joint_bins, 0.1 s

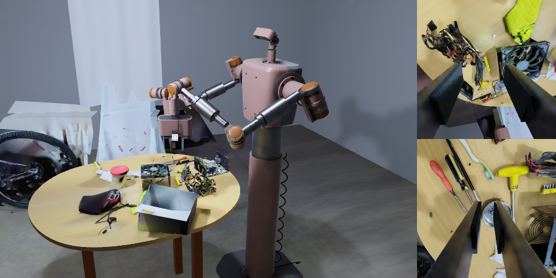R joints 156 -82 -130 -71 53 123 -122, 470 -189 137, -10 3 -99, 25 97 1, 13. L joints -151 -92 140 -77 -58 110 -130, 532 118 244, -8 -18 -98, 93 -37 -1, 43. Camera 950 1673 872, -32 -88 -34, -94 35 0

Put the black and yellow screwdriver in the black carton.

125 135 123 121 129 122 105 39 128 130 127 128 128 128 129 141
